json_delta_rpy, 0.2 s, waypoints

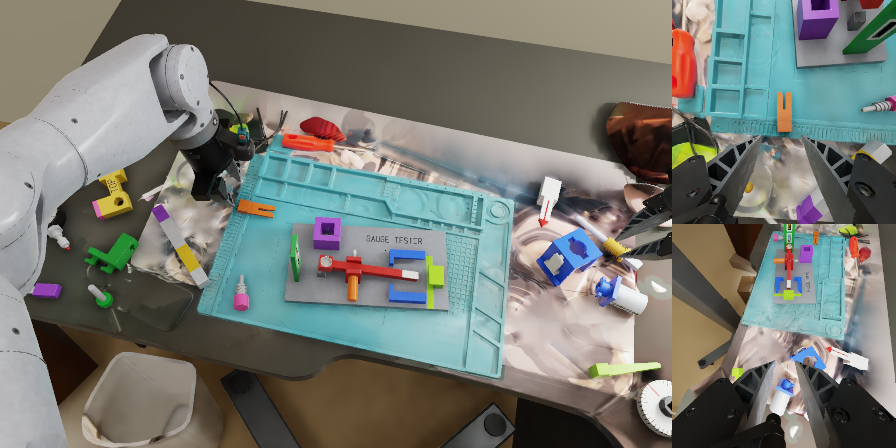R 443 -287 170, -6 50 -86, 99 10 -1, 23. L 513 283 53, 1 -20 -98, -100 -2 0, 47. Camera 83 40 790, 47 7 -88, 16 -99 0

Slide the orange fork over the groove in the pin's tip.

{"right": {"position": {"x": -0.1, "y": 0.5, "z": -0.2}, "rotation": {"roll": 0.1, "pitch": -0.1, "yaw": 0.0}, "grip": 0.29}, "left": {"position": {"x": 1.0, "y": 1.2, "z": -2.0}, "rotation": {"roll": 0.4, "pitch": 0.2, "yaw": -0.4}, "grip": 0.57}}
